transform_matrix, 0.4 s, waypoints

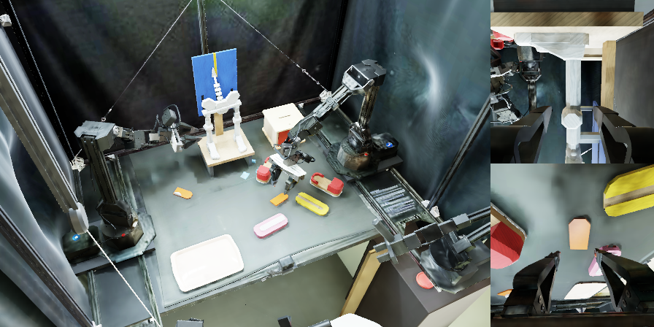R -41 -113 58, -17 25 -95, -95 -30 9, 51. L 240 113 172, -3 -98 -21, 100 -3 0, 44. Camera -826 349 1153, 63 -26 -73, -38 -92 0
right matrix: 0.260 -0.950 -0.174 -0.041 -0.921 -0.298 0.250 -0.113 -0.290 0.095 -0.952 0.058; gripper: 0.051
left matrix: 0.008 1.000 -0.029 0.240 0.209 -0.030 -0.978 0.113 -0.978 0.002 -0.209 0.172; gripper: 0.044

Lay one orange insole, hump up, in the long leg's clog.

right matrix: 0.274 -0.949 -0.155 -0.048 -0.937 -0.299 0.181 -0.122 -0.218 0.095 -0.971 0.040
left matrix: 0.008 1.000 -0.030 0.240 0.208 -0.031 -0.978 0.113 -0.978 0.001 -0.208 0.172
